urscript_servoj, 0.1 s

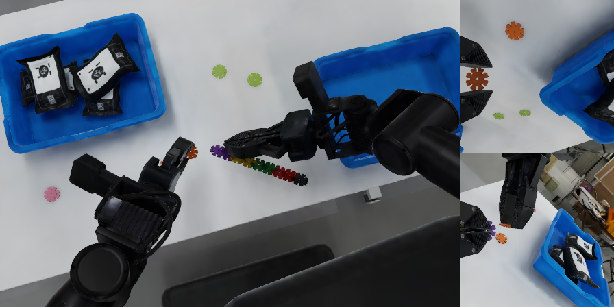R joints -12 -32 42 -81 -43 22 37, 358 -11 114, 18 86 -47, 68 -46 -57, 2. L joints -1 38 -47 -103 113 -9 32, 376 81 97, 52 -40 -75, 57 -50 65, 31. Camera 149 49 1008, 21 -6 -97, -26 -97 0
servoj([-0.2119, -0.5627, 0.7378, -1.4202, -0.7491, 0.3897, 0.6381]) # right
rq_move(251) # right
servoj([-0.0233, 0.6640, -0.8175, -1.7996, 1.9683, -0.1516, 0.5530]) # left
rq_move(179) # left

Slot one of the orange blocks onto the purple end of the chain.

rq_move(255) # right
servoj([0.0196, 0.6474, -0.8066, -1.7791, 1.9608, -0.1791, 0.4413]) # left
rq_move(216) # left
